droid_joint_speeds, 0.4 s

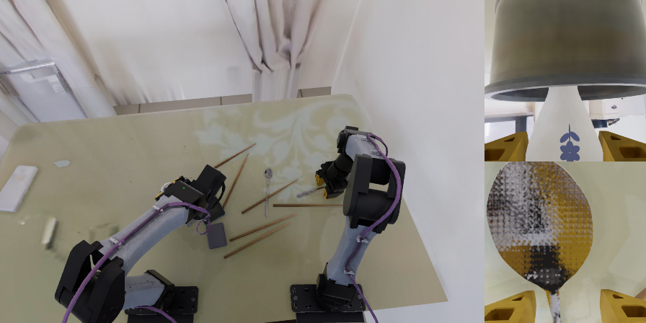R joints -13 117 78 -61 -12 61, 327 -267 16, -11 25 -96, -96 -27 4, 35. L joints -33 77 49 -51 -52 107, 273 211 143, 53 60 -60, -73 68 3, 39. Camera -93 -16 915, 51 2 -86, -1 -100 -2

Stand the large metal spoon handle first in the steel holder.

[-0.01, 0.00, 0.00, 0.01, -0.01, -0.01, 0.63, 0.00, 0.00, 0.00, 0.00, 0.00, 0.01, 1.00]
